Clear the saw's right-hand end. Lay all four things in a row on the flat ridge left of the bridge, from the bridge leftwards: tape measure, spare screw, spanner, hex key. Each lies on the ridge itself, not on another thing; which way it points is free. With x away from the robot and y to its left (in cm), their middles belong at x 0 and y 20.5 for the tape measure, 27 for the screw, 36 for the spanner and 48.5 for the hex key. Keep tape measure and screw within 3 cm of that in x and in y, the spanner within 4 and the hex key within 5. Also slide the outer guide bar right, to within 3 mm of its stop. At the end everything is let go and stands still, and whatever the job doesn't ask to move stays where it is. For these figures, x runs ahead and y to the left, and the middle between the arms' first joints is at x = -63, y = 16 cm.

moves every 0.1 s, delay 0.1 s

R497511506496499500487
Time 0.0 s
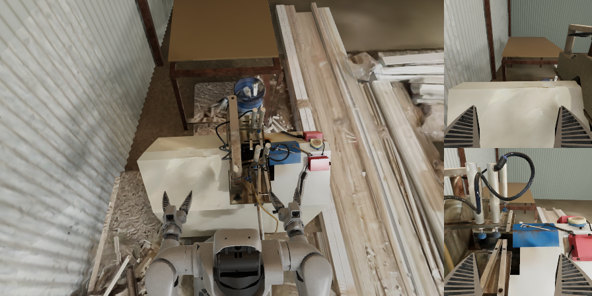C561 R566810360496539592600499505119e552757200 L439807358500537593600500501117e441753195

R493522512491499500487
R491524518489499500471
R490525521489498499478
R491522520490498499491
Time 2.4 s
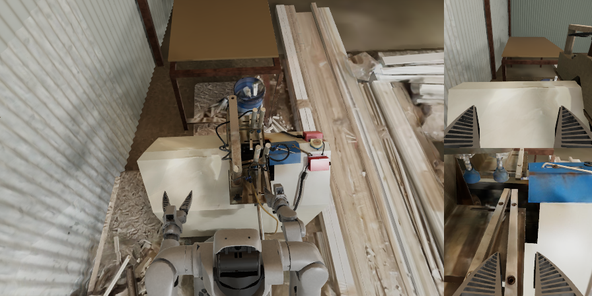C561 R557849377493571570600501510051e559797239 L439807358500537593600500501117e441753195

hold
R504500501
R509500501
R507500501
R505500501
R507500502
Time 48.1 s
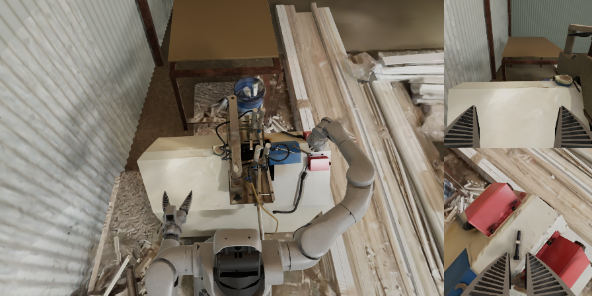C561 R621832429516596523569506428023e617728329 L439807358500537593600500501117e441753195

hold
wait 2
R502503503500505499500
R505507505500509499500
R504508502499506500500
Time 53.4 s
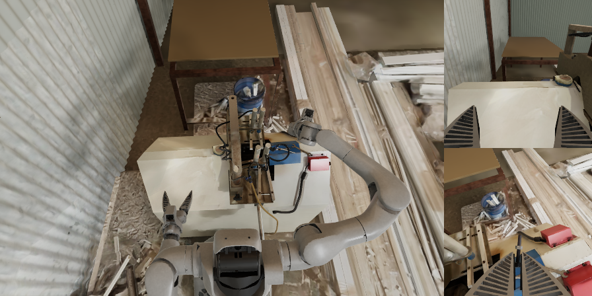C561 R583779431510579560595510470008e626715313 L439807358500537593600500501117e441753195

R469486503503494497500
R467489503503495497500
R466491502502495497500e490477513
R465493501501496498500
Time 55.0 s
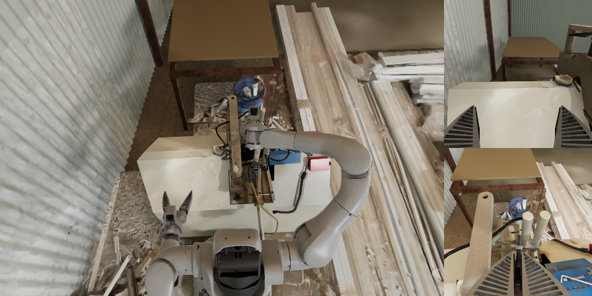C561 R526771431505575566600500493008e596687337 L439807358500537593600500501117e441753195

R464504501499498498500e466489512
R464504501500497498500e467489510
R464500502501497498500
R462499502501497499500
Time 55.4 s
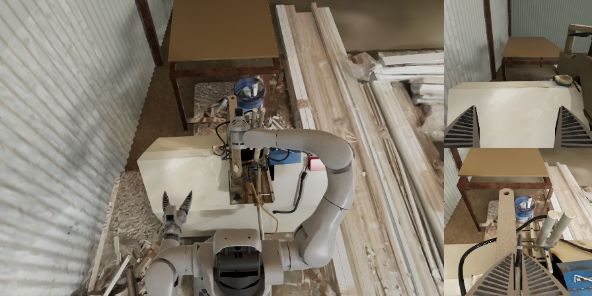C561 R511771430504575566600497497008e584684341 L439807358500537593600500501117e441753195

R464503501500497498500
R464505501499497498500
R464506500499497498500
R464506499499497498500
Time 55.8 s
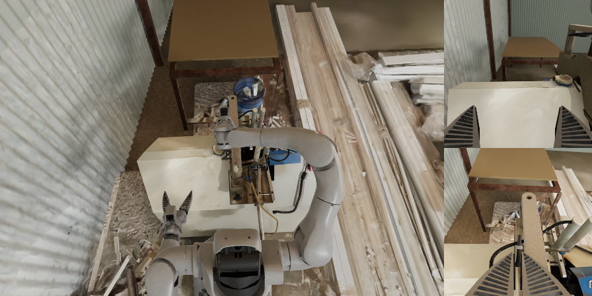C561 R496770431503574567600495501008e571685345 L439807358500537593600500501117e441753195

R464510498498497498500
R464514498497496498500
R465516498497496498500
R469523498496496498500
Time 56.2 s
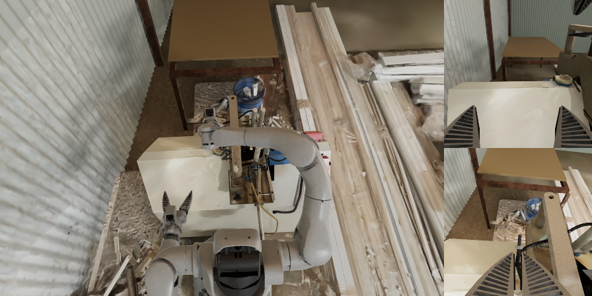C561 R482772431502576565600493506008e559688347 L439807358500537593600500501117e441753195

R473530497495496498500
R474532496495497499500
R480535495494497499500
R486539495493497499500
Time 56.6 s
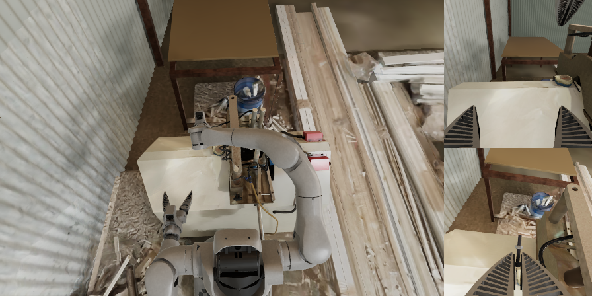C561 R472781430501579561599491511008e550696349 L439807358500537593600500501117e441753195

R490541496493497499500
R496543496493497499500e494534507
R500543496494498499500e497535507
R502543496494499499500
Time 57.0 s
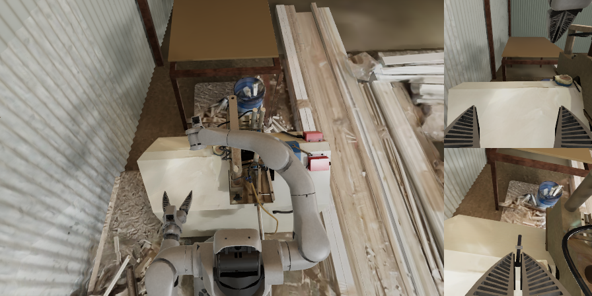C561 R468796428500584554598491516008e545706351 L439807358500537593600500501117e441753195

R502541497493498499500
R502542498493497499500
R503541498494498499500
R503542497494498498500e492537499
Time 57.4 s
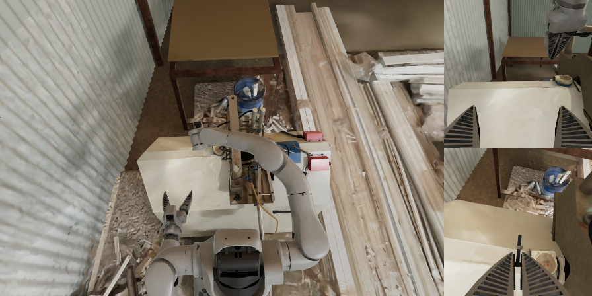C561 R468811427499589546598492519008e543717352 L439807358500537593600500501117e441753195

R502541497495498498500e490539498
R502541494494499499500
R501527495496499500500
R501522498498499500500
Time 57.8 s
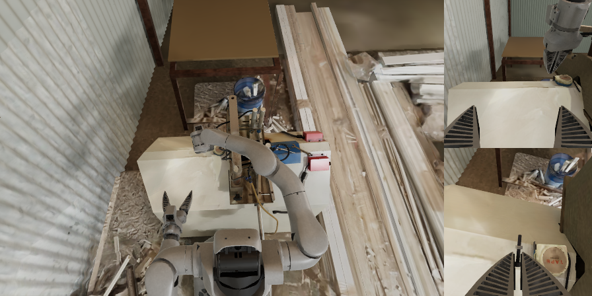C561 R469825426499592539597492521008e539729351 L439807358500537593600500501117e441753195

R503522501
R503521500499499499500
R503517500e491519494
R503514500499499499500e492517495
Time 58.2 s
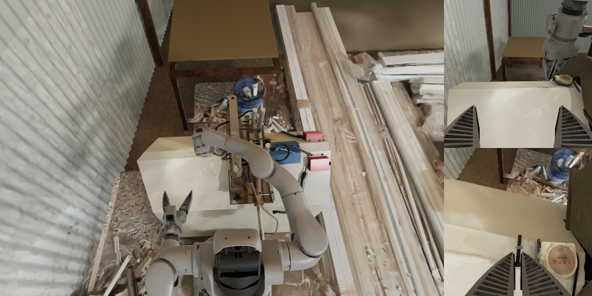C561 R469830426499593538597492522008e537733350 L439807358500537593600500501117e441753195

R504515498
R502511500
R502511501
R502510501
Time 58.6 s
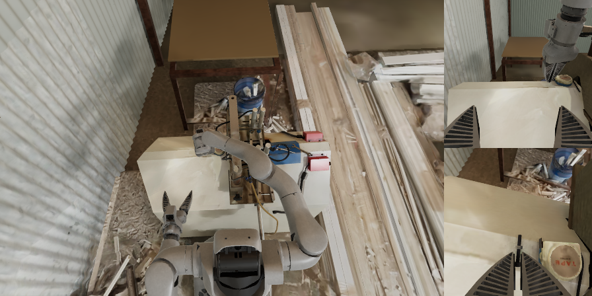C561 R469834426499593537597492523008e536737349 L439807358500537593600500501117e441753195

R502508500
R503508500
R503509501
R503507501
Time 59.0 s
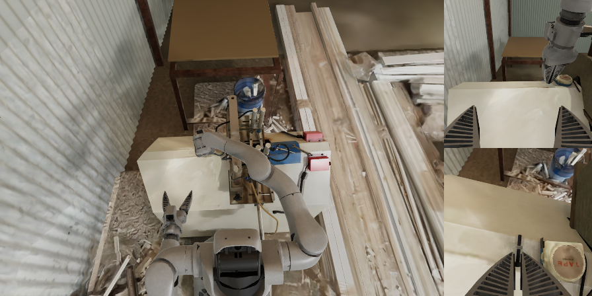C561 R469835426499593537597492523008e535738349 L439807358500537593600500501117e441753195

R502505500500500499514
R502504500500500499512
R502504500500499499507
R502504500
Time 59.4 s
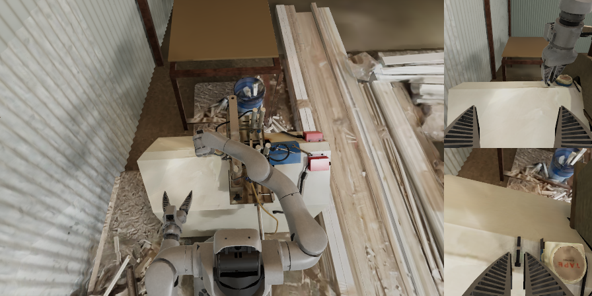C561 R469836427499593536597492523018e534739348 L439807358500537593600500501117e441753195

R503504501
R502503500
R501502500
hold
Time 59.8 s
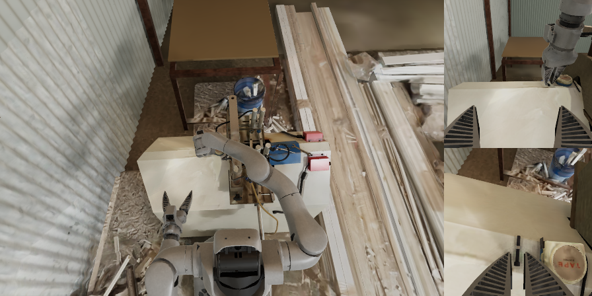C561 R469837426499593536597492523018e535739348 L439807358500537593600500501117e441753195

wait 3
R500490499
R499479497
R499461500
R500450503502500501500
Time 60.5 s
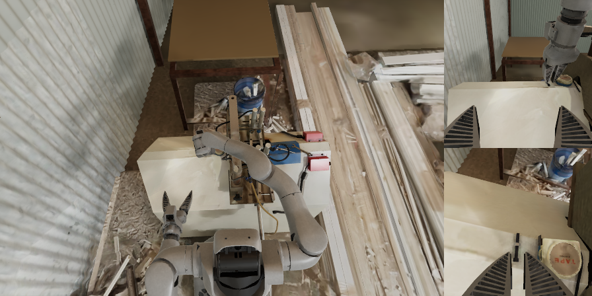C561 R470833425500593536597491524018e536736349 L439807358500537593600500501117e441753195

R503444506
R505441507502499501500
R506440508503498501500
R506440507503499500500
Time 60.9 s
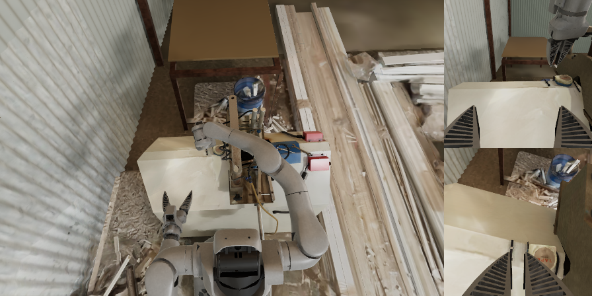C561 R471813426499592538596491525018e542724352 L439807358500537593600500501117e441753195

R507441506502499500500
R508441506502497501500
R516443507503496501500
R522445505502495500500
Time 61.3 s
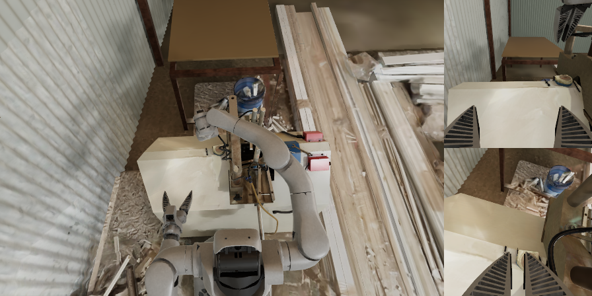C561 R475792429498591541595490529018e547711353 L439807358500537593600500501117e441753195

R532453504501494500505e531461495
R539460504502492500505e539462493
R540470503502492500507
R539481503501493500505
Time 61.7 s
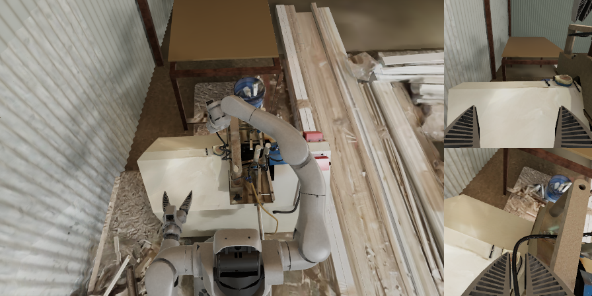C561 R488776430494591542592489538023e559699352 L439807358500537593600500501117e441753195

R536487502500494500500
R534490501501494500500e531486491
R535493500501493500500e532489490
R536493501501493500500
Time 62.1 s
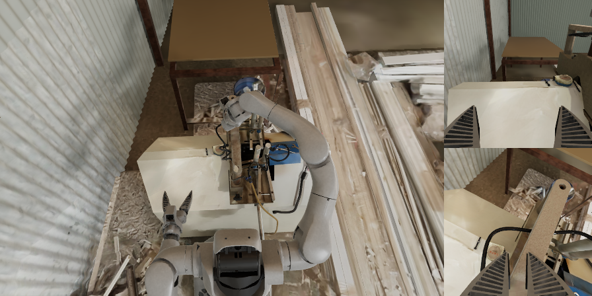C561 R503774431491591541587487547025e572696350 L439807358500537593600500501117e441753195

R535496500500494500507
R534499498500494500507
R533502497499494500500
R534505496499495501500
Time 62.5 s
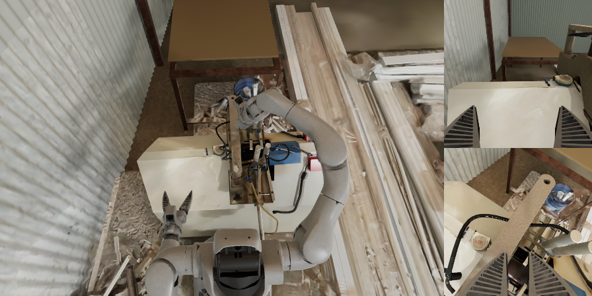C561 R518773432488591541582486555030e584696347 L439807358500537593600500501117e441753195

R534507497499495501500
R534508496499495500500e525503488
R533510495499495500505e525501486
R532504498501495501505
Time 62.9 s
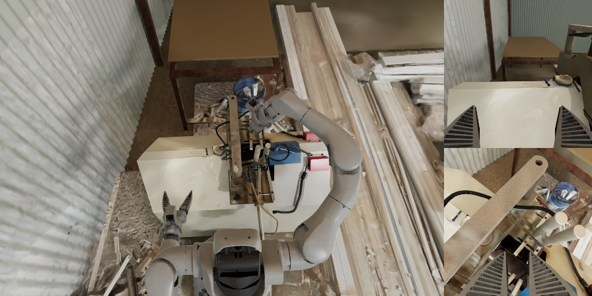C561 R532778430486591538577486562032e595700343 L439807358500537593600500501117e441753195

R531504499500496501500
R531508497500497501500
R531512495500496500500
R530514496499496501500e520501483
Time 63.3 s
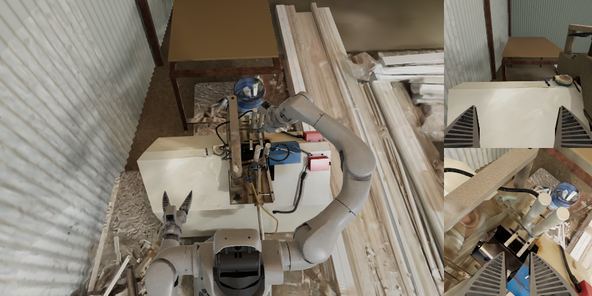C561 R546781430484591537573486567034e604703338 L439807358500537593600500501117e441753195

R529515496499497501500e518500483
R526505500502497501500
R526509498501497501500
R527513497
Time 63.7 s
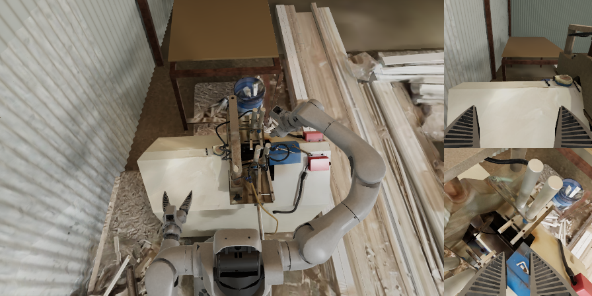C561 R559789428482592535570487571034e612705332 L439807358500537593600500501117e441753195

R527513498500498501500
R526513497
R526513498501498501500
R527514497501497501500
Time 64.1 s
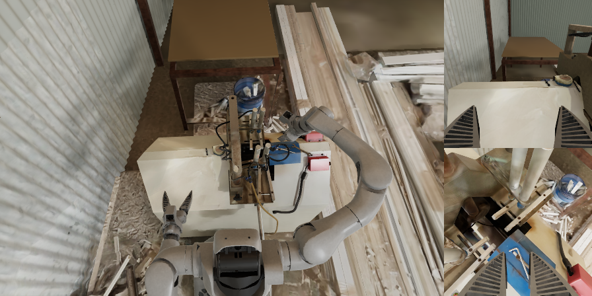C561 R571797426482593533568488573034e617709327 L439807358500537593600500501117e441753195

R526514497500497501500
R525513498
R527514499501498501500
R527515498500498501500
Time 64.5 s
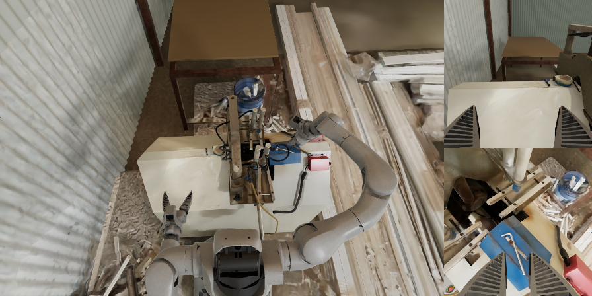C561 R583804424480593531565488575034e622713321 L439807358500537593600500501117e441753195

R527516497500498501500
R528518496500498500500e506516490
R528519496500498501500e505516491
R527521495499498501500
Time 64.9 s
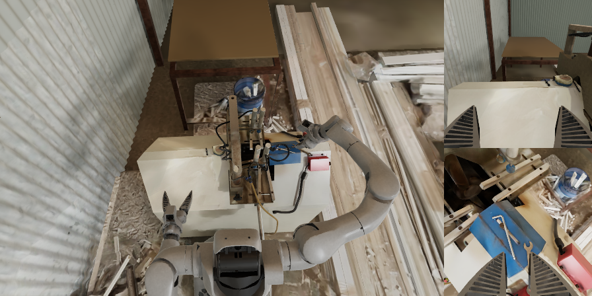C561 R595811423480593530562488577034e624718317 L439807358500537593600500501117e441753195

R529520495499498500500
R527518496500498500500
R525520497500498501500
R520521498
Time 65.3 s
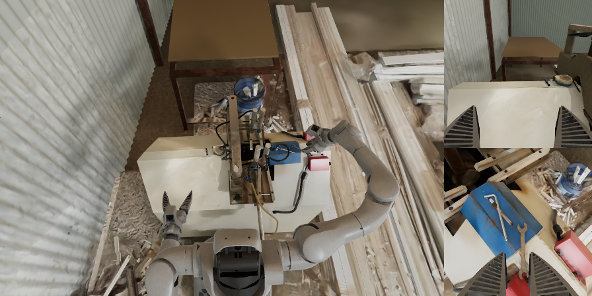C561 R607819422479593529560489579034e626722315 L439807358500537593600500501117e441753195

R517519498499499500500
R512515498
R508510499500498500500
R504510500
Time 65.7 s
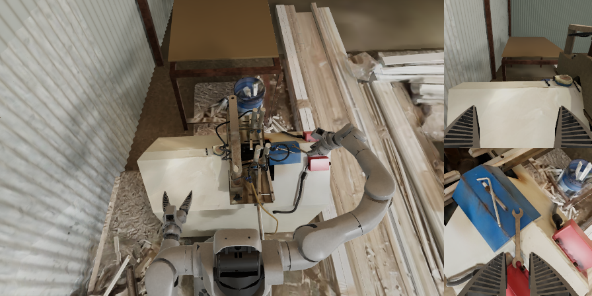C561 R614826421478594528559490580034e625725316 L439807358500537593600500501117e441753195

R502510501
R500509502
R498506503
R497504503
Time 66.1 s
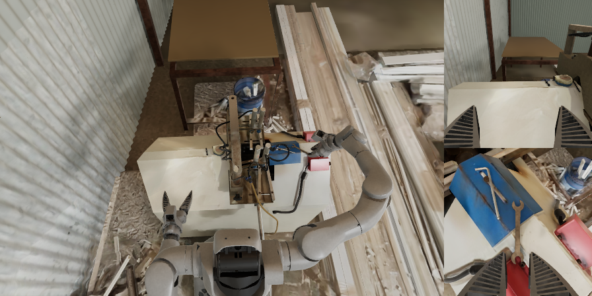C561 R615830420479594527558490581034e625727316 L439807358500537593600500501117e441753195

R497503504
R497503504
R497502505
R496501505
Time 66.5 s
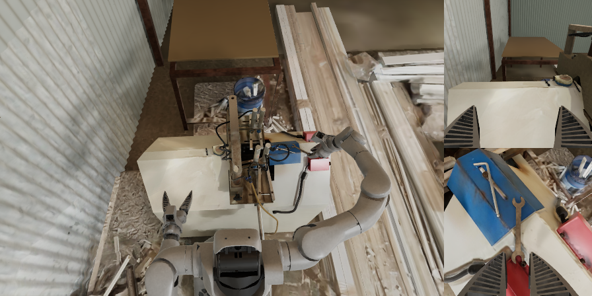C561 R616833420479594526558490581034e625727317 L439807358500537593600500501117e441753195

R496499505
R496497505
R496496505
R495496504
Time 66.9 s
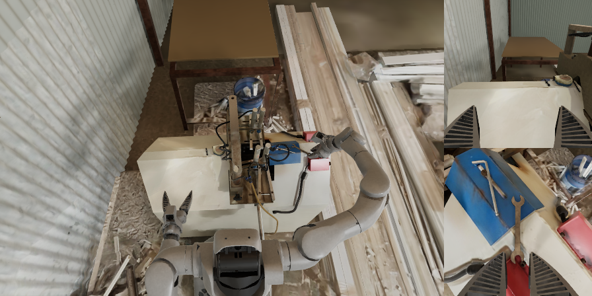C561 R616834420479594527558490581034e624728317 L439807358500537593600500501117e441753195

R495496504
R497497503
R498498502
R499499502
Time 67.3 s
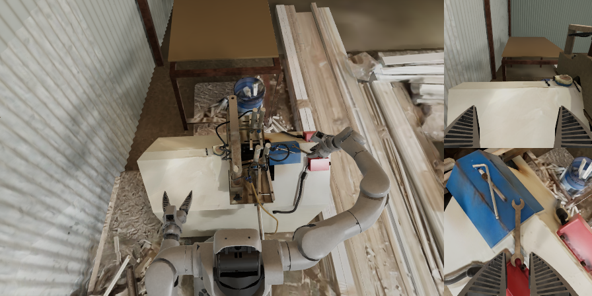C561 R615833421478594527558490581034e624728317 L439807358500537593600500501117e441753195

hold
hold
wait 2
R499503500
R499507501
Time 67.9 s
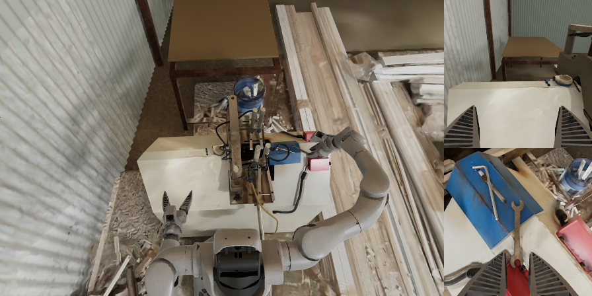C561 R615833421478593528558490581034e624728317 L439807358500537593600500501117e441753195

R499508500
R500507499
R500505500
R500504500
